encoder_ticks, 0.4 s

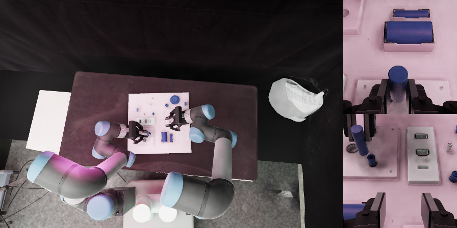R joints -198 -84 126 -114 -48 -117, 446 -81 117, -2 71 -71, 100 2 0, 31. L joints -204 -74 142 -181 -130 56, 385 51 76, 2 -71 -71, -100 -2 0, 14. Camera 140 -86 1445, 26 -1 -97, -1 -100 1
-205,1097,3485,750,1502,722,31,-277,1208,3663,-16,574,2686,14

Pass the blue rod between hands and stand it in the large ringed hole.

-235,1115,3459,783,1492,684,31,-249,1223,3721,-70,562,2718,0
